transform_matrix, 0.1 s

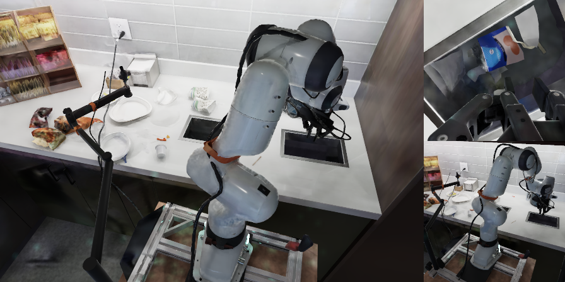R 536 -248 64, 0 0 -100, 45 89 0, 29. Camera -397 -75 877, 68 21 -71, 29 -96 0
matrix: -0.891 0.454 0.001 0.536 0.454 0.891 0.000 -0.248 -0.001 0.001 -1.000 0.064; gripper: 0.029

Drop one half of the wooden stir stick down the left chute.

matrix: -0.891 0.454 0.001 0.520 0.454 0.891 0.001 -0.225 0.000 0.001 -1.000 0.069; gripper: 0.028
